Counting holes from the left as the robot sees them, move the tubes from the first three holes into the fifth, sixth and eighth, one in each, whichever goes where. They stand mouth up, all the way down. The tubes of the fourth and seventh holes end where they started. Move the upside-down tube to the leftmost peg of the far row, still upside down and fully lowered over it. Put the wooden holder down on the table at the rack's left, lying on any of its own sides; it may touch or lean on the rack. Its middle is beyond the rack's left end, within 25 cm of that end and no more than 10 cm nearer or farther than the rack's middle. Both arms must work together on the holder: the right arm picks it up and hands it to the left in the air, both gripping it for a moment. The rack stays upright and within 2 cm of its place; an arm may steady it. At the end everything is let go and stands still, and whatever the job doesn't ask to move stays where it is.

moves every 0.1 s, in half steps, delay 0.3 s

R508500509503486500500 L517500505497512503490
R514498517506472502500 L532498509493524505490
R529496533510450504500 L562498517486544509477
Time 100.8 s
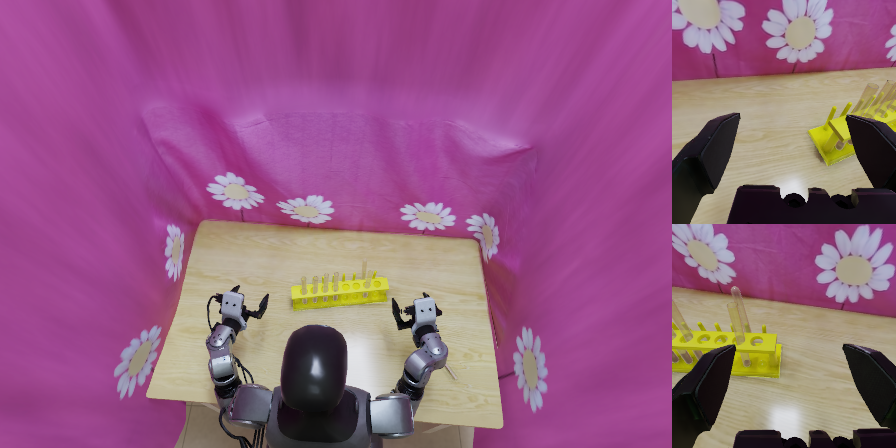C558 R552749354481532593598504519082e543760285 L446751358531528591595495470082e440762287

R534490543516434506500 L578502520481558513482
R538492544516430509500 L592508522476568516478
R535494542515432510500e579416556 L595514522473570516486
R527498529512448508500e563418550 L589516520477564514488
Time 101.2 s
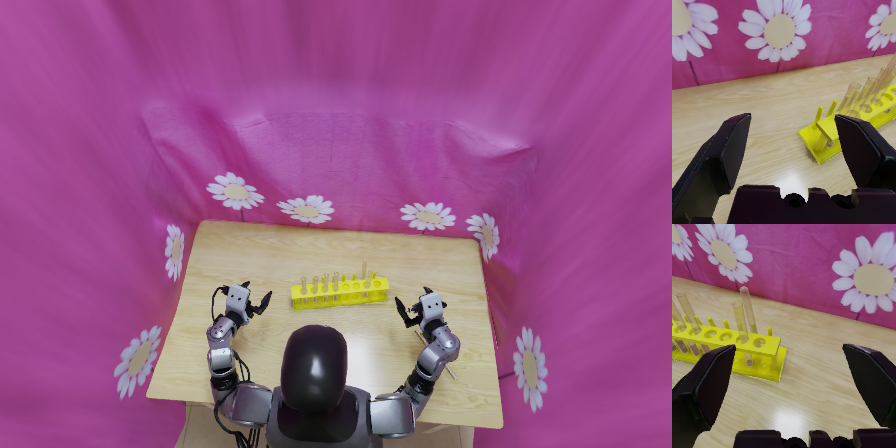C558 R554749357461529587592504539082e549757288 L453749361544532584589498454060e436759292

R518502519509462508500 L579522516477558514494
R506502508506480505500 L556518512482544511495
R506498502505492504500 L537514509486532509500
R502492501 L516510506493516505500
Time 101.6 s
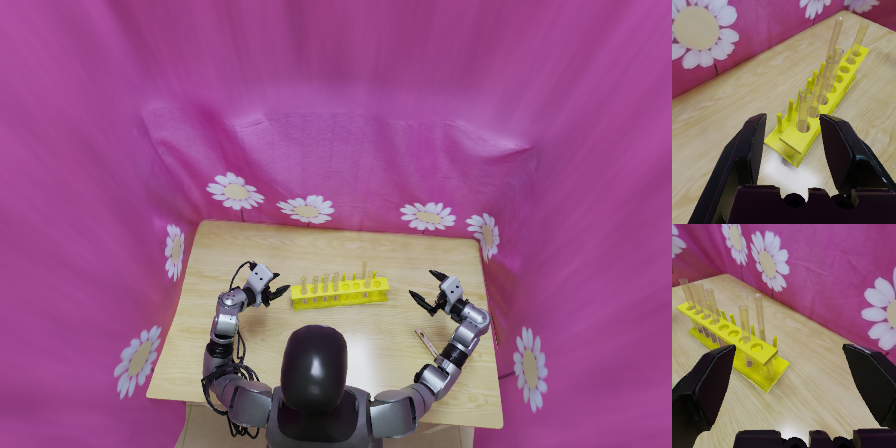C558 R560748364431522569571502570082e561744296 L470750365570547555562498422039e430749305

R503484503 L502500507
R505482504 L493494508
R505480504 L493490508
R503486503 L493490508
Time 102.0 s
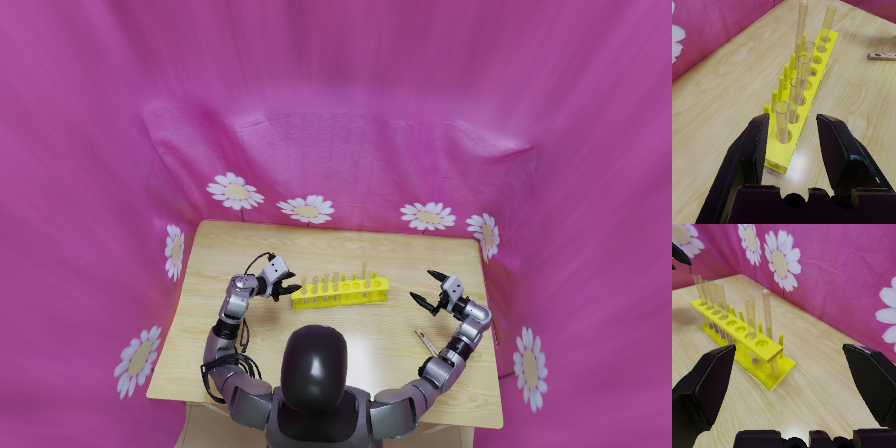C558 R561751364426520564566504575082e563740299 L477753366577553536546493412036e431743312

R503490503 L493490508
R502494501 L496490507
L498492506
L497496503
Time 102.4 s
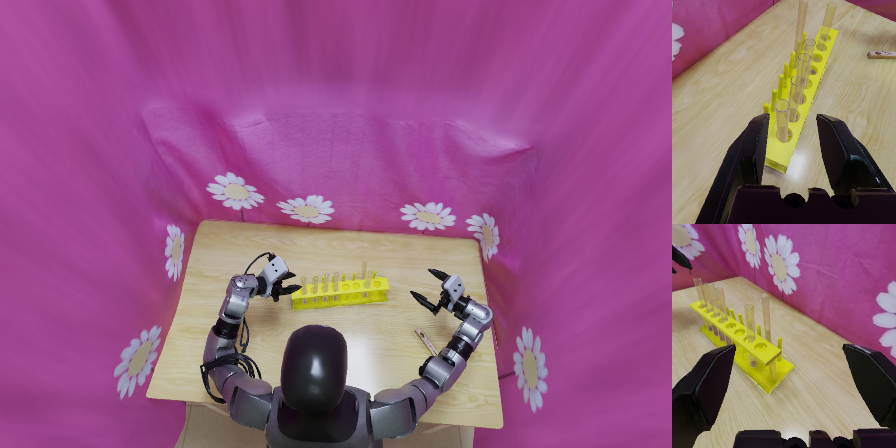C558 R561749365426519565566503575082e563739300 L477753366577554536546493412036e431743312

hold
hold
hold
hold
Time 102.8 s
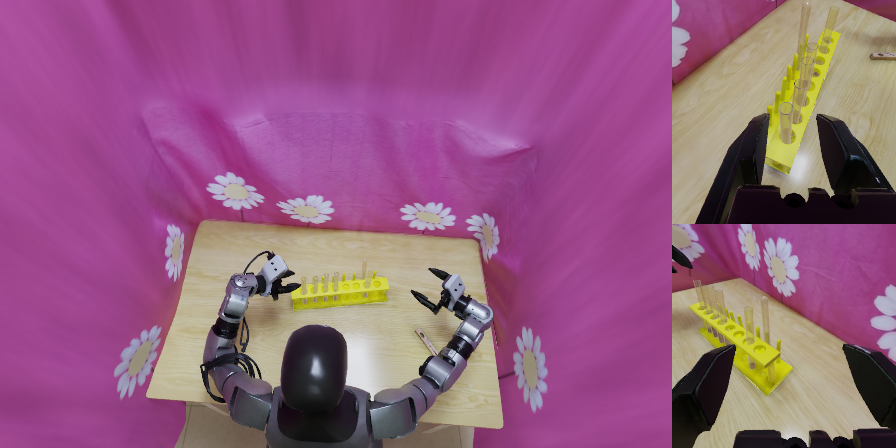C558 R561748365426518565566502575082e563739300 L477752367576553537547494412036e431743312

L510520506
L524540513
L534556519498498499492
L535562520497498500493
L527550515
L519536511
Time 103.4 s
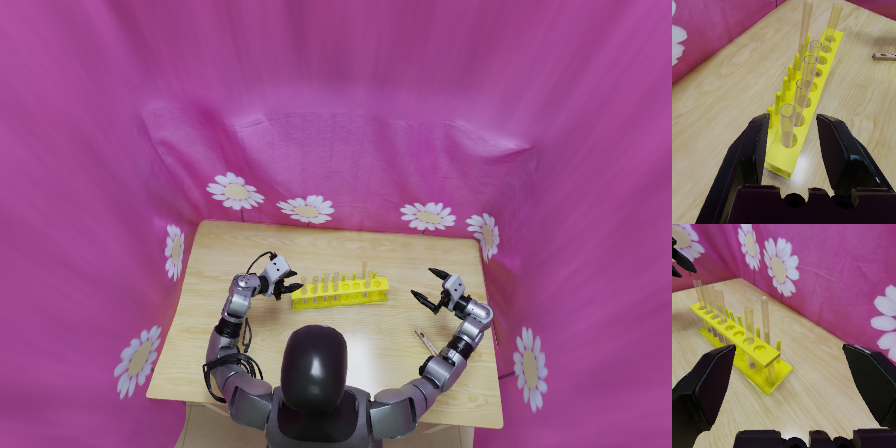C558 R561748365426518565566502575082e563739300 L479755368577552537547494412034e433745312

L512518505
L507510501
L507502498500502500477
L507502498500502500477
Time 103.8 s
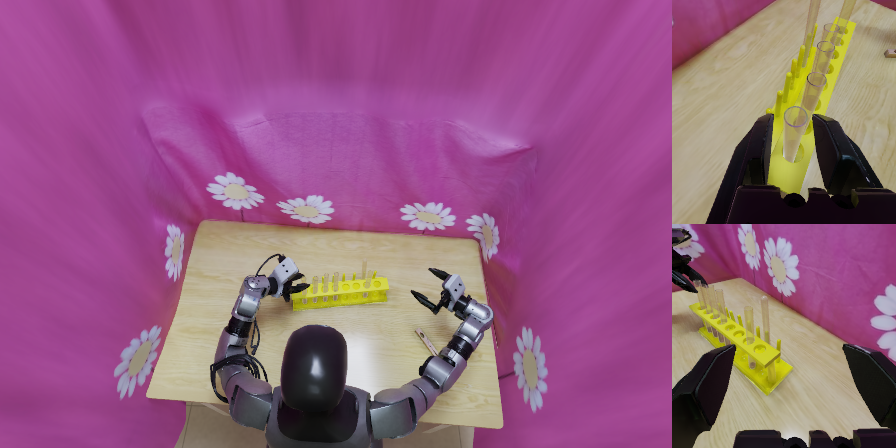C558 R561748365426518565566502575082e564739300 L483763371576553537548493413029e437748312

L507502498500502500489
L507502498500502500493
L507502498500502500493
L504502498500502500493
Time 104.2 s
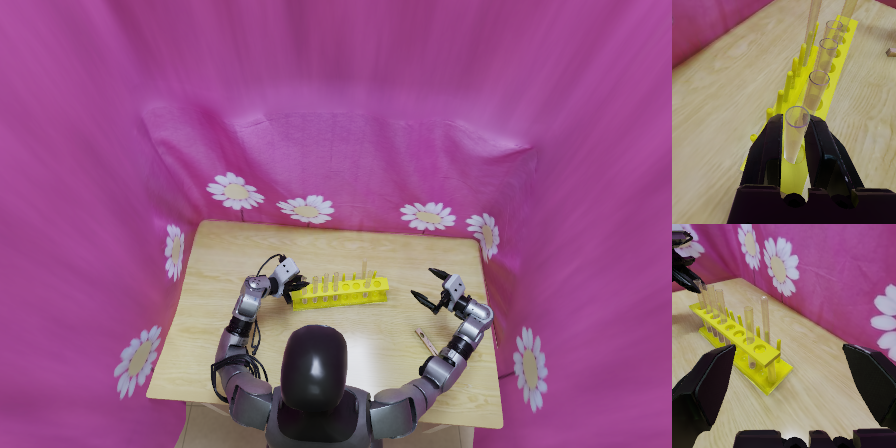C558 R561748365426518565566502575082e564739300 L483764371576553537548493413014e437748312

hold
hold
hold
hold
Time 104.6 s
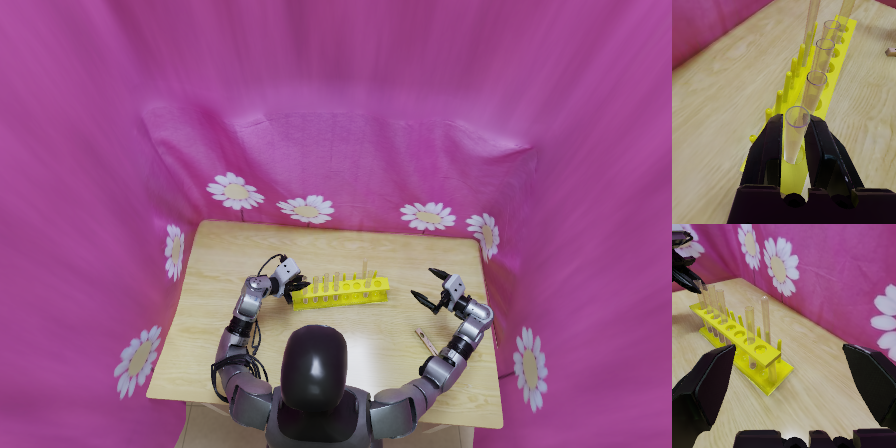C558 R561748365426518565566502575082e564739300 L483764371576553537547494412014e437748312

L500490497
L495478496
L497452497
L497428503
L500412506
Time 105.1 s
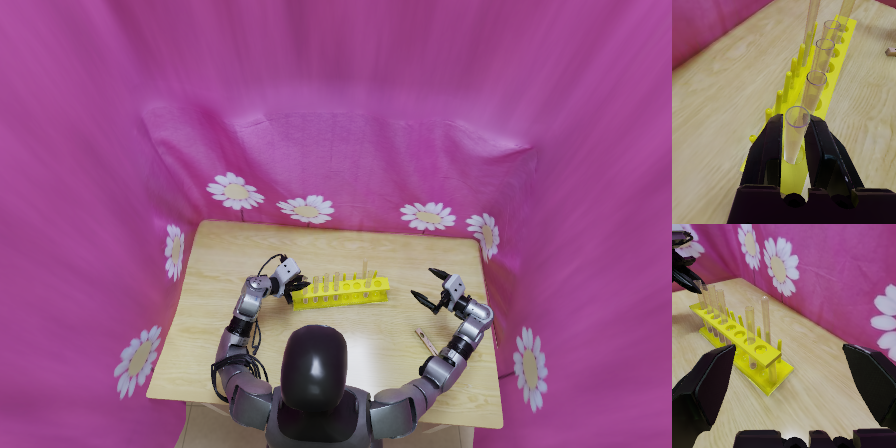C558 R561748365426518565566502575082e564739300 L483763371576553537547493412014e437747313

L502412504
L500414503
L500414503
L498402499503508497490
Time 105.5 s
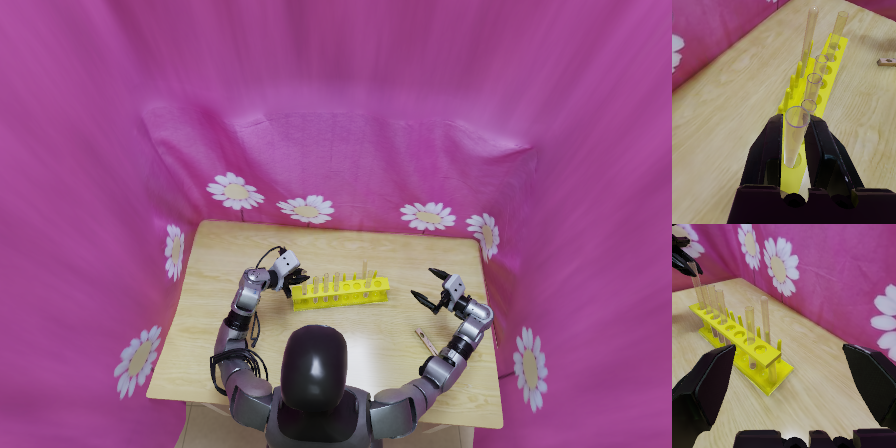C558 R561748365426518565566502575082e564739300 L484752372576554537547494412014e437742317

L498390496504518495490
L507376492508526494490
L515370492509530492490
L565412496507520495490
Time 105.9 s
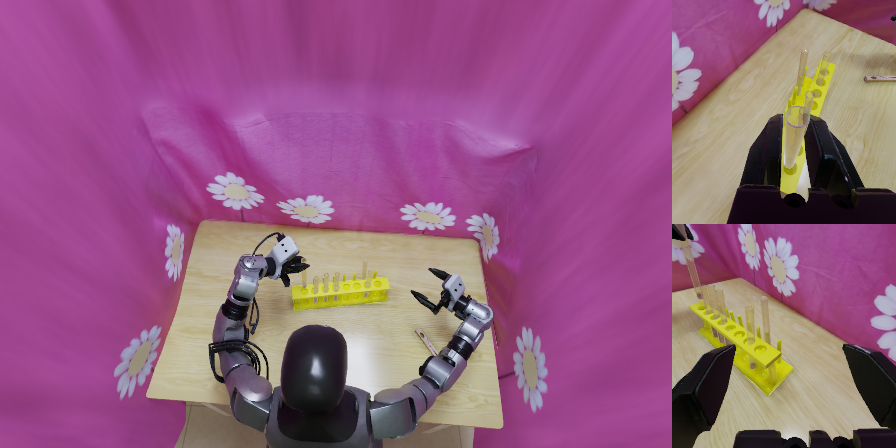C558 R561748365426518565566502575082e564739300 L484735372577552536544496411014e438731323

L607458506503506500490
L638492509500496503490
L636494515502490504490
L637496516502488504490
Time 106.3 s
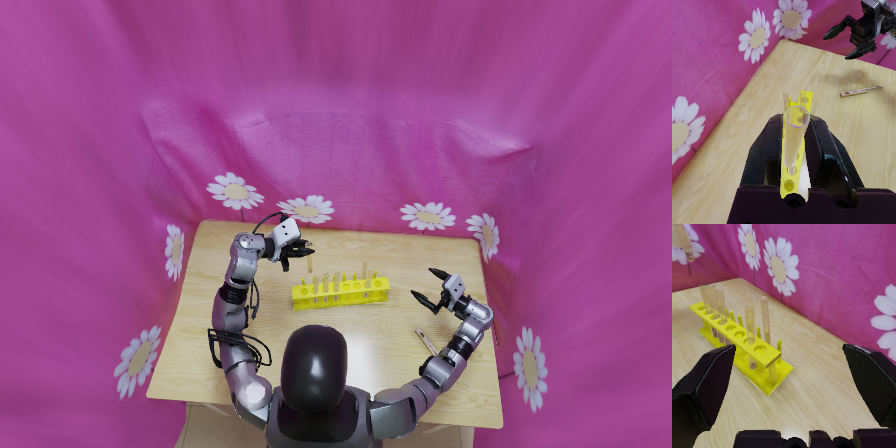C558 R561748365426518565566502575082e564739300 L492715371584548526530500405014e443717327

L636496521503486503490
L633500521502484501490
L629504525502482501490
L578544526503468500490
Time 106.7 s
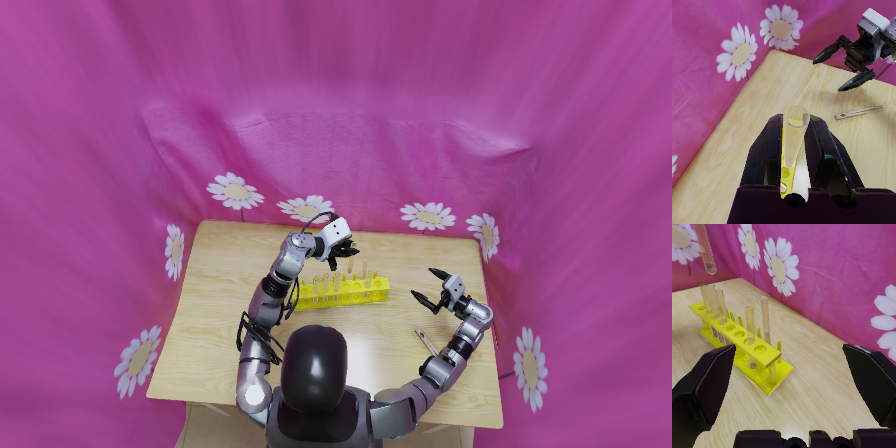C558 R561748365426518565566502575082e564739300 L520715371582550526530500405014e464713330

L529588528503454500490
L493594520505450497490
L493566505511454496490
L485548511513460498490
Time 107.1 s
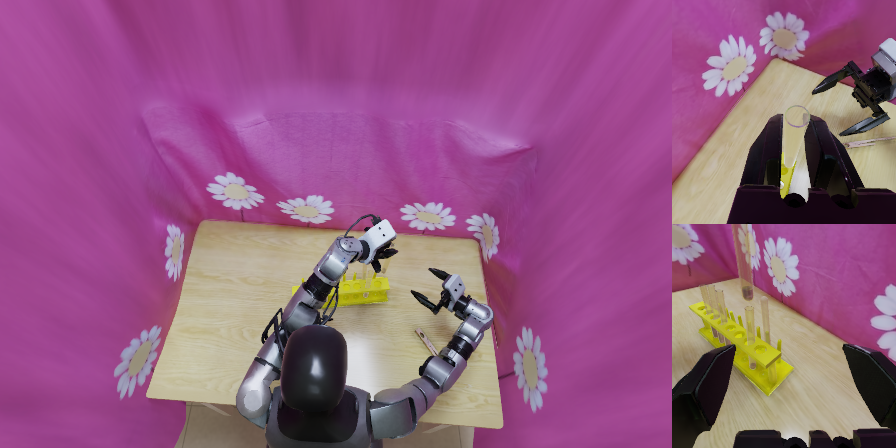C558 R561748365426518565566502575082e564739300 L541723374576553537543500410014e482709324

L484534512511468499490
L489508512510480498490
L496494507507492498490
L502484504507498498490
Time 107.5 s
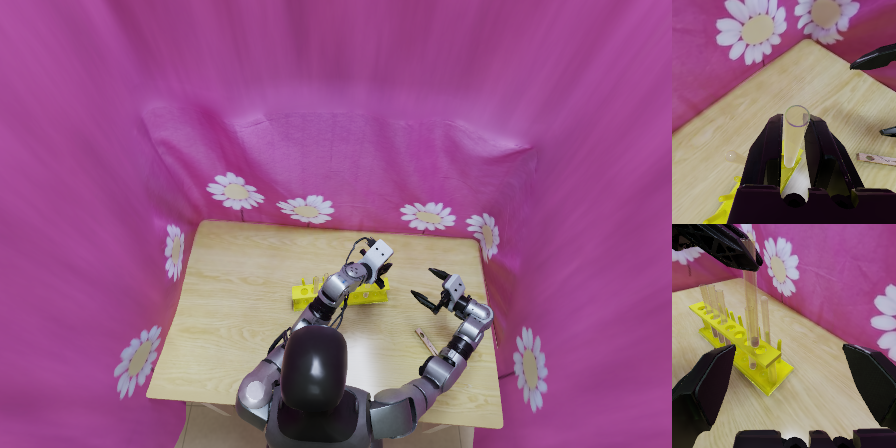C558 R561748365426518565566502575082e564739300 L540740374566553553563500422014e484729322

L503486503
L503486503
L502486501
L502488501
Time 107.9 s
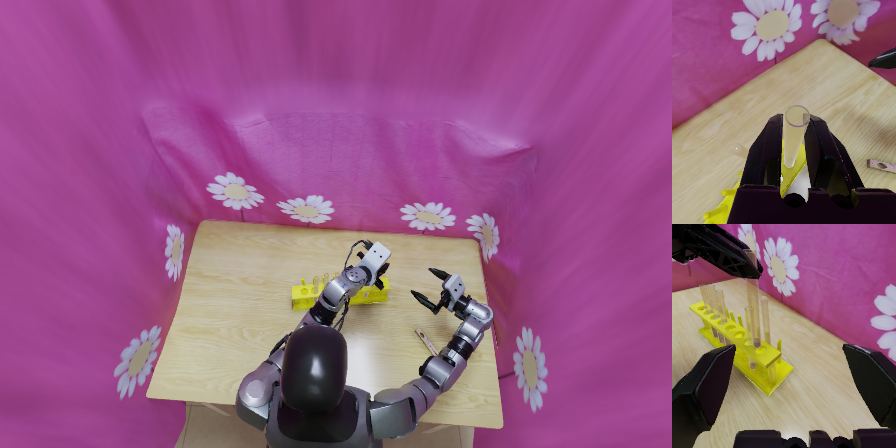C558 R561748365426518565566502575082e564739300 L538742376561552560569502428014e485733321

L503490500
hold
hold
hold
hold
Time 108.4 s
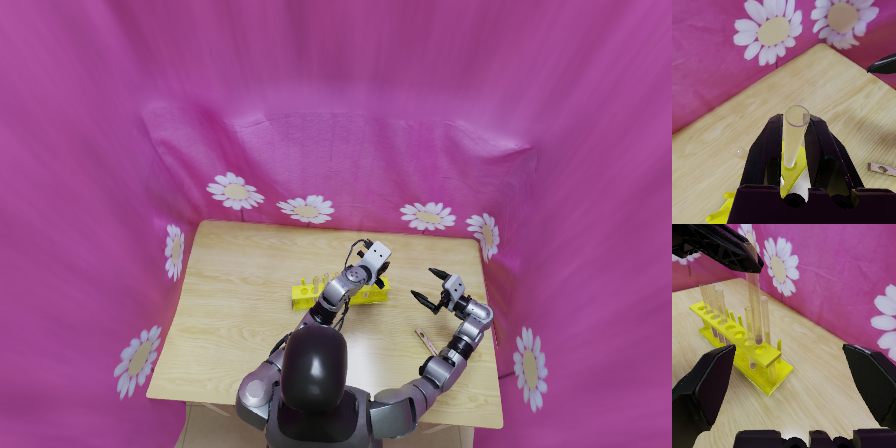C558 R561748365426518565566502575082e564739300 L538741376561551561569503428014e485733321

L500506497503502500490
L499510492506502500490
L499520492
L497526497
L500534500
L499540502
